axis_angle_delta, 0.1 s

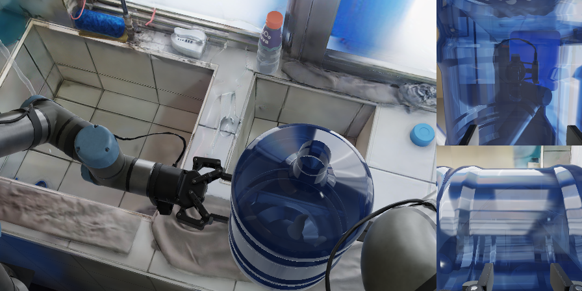R 289 -458 401, 0 100 0, 0 0 -100, 60. L 289 -197 401, 0 -100 0, 100 0 0, 87. Camera -93 -261 1452, 42 11 -90, 25 -97 0

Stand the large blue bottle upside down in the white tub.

right position: 0.0 0.6 0.1; rotation: -0.01 -0.08 1.00 0.1; gripper: 6.0
left position: 0.0 -0.5 0.0; rotation: 0.92 0.12 -0.38 0.1; gripper: 8.7
